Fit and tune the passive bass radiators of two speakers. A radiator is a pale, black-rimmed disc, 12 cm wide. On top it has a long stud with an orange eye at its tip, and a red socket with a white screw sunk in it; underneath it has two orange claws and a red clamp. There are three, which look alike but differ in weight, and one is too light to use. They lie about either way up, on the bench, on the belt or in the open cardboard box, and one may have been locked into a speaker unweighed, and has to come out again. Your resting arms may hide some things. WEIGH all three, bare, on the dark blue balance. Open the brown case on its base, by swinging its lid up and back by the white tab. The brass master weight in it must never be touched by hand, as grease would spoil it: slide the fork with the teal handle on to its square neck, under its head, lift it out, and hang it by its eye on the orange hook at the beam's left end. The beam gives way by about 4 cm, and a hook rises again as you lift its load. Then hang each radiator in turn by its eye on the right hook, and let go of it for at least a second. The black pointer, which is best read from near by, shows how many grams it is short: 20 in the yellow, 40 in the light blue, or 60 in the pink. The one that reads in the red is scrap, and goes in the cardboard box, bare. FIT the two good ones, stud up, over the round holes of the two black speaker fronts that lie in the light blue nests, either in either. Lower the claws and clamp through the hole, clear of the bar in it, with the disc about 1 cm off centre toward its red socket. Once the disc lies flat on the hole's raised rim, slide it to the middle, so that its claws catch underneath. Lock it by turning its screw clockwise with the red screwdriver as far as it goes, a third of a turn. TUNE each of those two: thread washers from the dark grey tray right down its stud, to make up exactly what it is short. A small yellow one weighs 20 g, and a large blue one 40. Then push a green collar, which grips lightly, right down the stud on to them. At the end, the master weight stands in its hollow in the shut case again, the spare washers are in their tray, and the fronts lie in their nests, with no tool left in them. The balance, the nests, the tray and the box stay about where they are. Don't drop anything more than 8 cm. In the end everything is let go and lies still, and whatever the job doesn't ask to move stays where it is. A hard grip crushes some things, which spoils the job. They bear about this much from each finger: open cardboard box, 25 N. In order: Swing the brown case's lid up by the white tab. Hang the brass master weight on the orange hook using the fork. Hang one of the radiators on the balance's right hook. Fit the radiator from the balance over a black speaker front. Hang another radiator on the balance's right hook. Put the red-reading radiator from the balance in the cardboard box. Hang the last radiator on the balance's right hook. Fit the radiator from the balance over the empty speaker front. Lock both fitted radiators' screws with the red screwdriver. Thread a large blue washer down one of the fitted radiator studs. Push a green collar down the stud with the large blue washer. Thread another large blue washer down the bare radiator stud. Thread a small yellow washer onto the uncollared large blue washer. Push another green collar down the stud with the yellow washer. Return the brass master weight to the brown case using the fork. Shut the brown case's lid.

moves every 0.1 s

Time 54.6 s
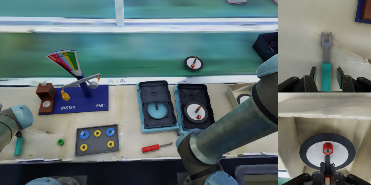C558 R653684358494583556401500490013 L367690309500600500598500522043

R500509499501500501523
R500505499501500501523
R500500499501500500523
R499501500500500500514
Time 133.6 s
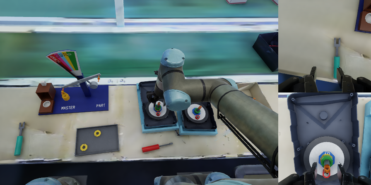C558 R530675347500600500600500501043 L356664308500600500598500522043

R500438501 L528565500
R500451501 L527564500
R500476500 L522551500
R500488501 L517539500
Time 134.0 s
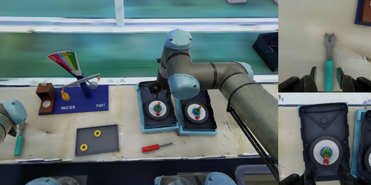C558 R530660347500600500600500501043 L365685308500600500598500522043

L508519501
L504508501
hold
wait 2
L500509501
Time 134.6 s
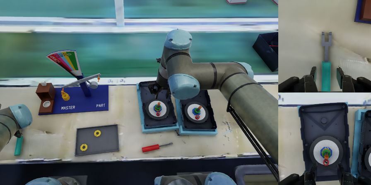C558 R530660347500600500600500501043 L367689308500600500598500522043

L500519501
L501527500
L501526500
L501520500
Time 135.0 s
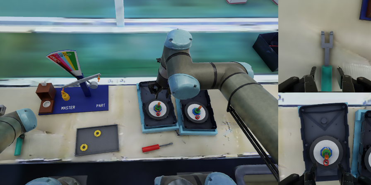C558 R530660347500600500600500501043 L367697309500600500598500522043

L500515500
L500508499500500501460
L500504499500500501460
L500501499500500501460
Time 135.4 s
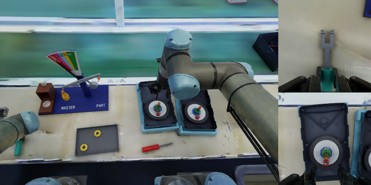C558 R530660347500600500600500501043 L367700309499600500598500522023

L500500500500500500477
L500500500500500500478
L500500500500500500478
L506488502
L512477504
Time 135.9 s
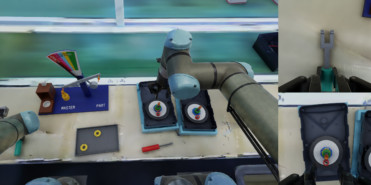C558 R530660347500600500600500501043 L368698309500600500598500522023

L535470512500502500490
L552473518500504500490
L569474523500506500490
L570474523500505500490
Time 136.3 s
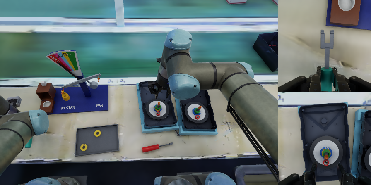C558 R530660347500600500600500501043 L386688316500600500599500517023

L572474524500505500490
L571474524500505500490
L565477523500505500490
L558480521500504500490
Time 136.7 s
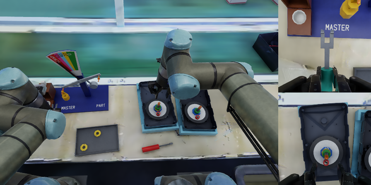C558 R530660347500600500600500501043 L408680324499600500599501511023

L536491522
L519500523
L503505515
L501502507
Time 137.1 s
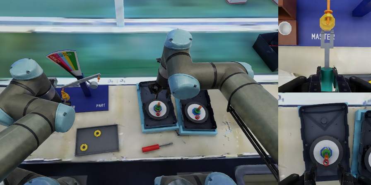C558 R530660347500600500600500501043 L417678332499600500600501510023

hold
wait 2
L500500505
L500500510499501499490
L499501515
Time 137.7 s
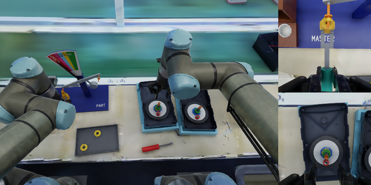C558 R530660347500600500600500501043 L417678333500600500600500509023

L499500516
L499500516
L499500515
L499498511
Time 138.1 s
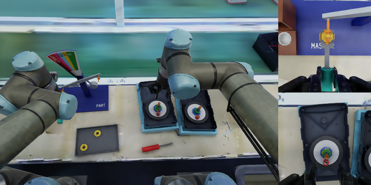C558 R530660347500600500600500501043 L416678339500600499600500509023

L500495507
L499490503
L497487501
L495485500
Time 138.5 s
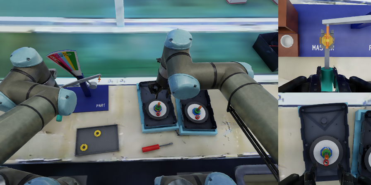C558 R530660347500600500600500501043 L416676341500600499600500509023

L495485500
L496485500
L497484500
L498484500
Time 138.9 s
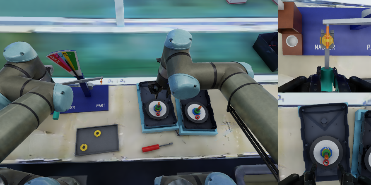C558 R530660347500600500600500501043 L415670340500600499600500509023

L499485500
L500486500
L500487500
L500491496
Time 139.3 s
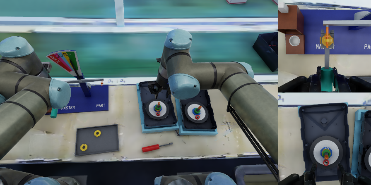C558 R530660347500600500600500501043 L414665340500600499600500509023

L500496492
L501499487
L501500485
L494504482
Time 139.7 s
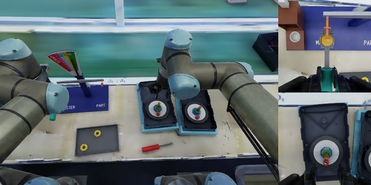C558 R530660347500600500600500501043 L415664336500600499600500509023

L486509480
L470518489
L460523501
L451528509
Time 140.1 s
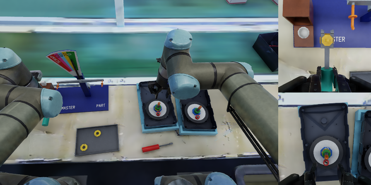C558 R530660347500600500600500501043 L404670333500600499600500509023

L451528508
L458527508
L466526508
L480524509
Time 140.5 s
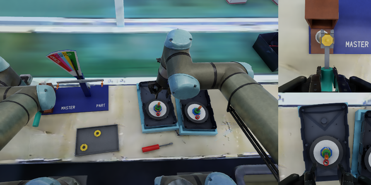C558 R530660347500600500600500501043 L390680336500600499600500509023

L490523508
L498514505
L499507501
hold
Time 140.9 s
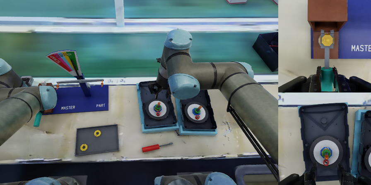C558 R530660347500600500600500501043 L388685337500600499600500509023

hold
L500503500
L500505500501500501490
L500508500
L500509500
L500510500
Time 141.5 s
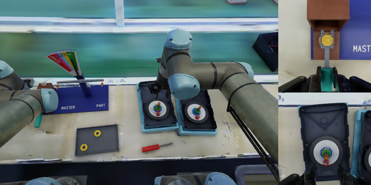C558 R530660347500600500600500501043 L388687337499600500600501509023

L500510500
L500510500
L500510500
L500508495
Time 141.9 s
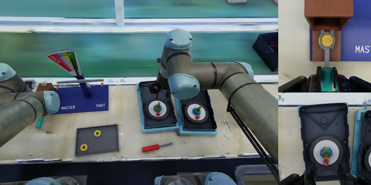C558 R530660347500600500600500501043 L388690337499600500600501509023

L500505491
L501502486
L501500484
L501500480
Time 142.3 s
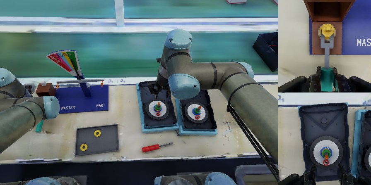C558 R530660347500600500600500501043 L388692332499600500600501509023

L501500479
L501500485
L501500493
hold
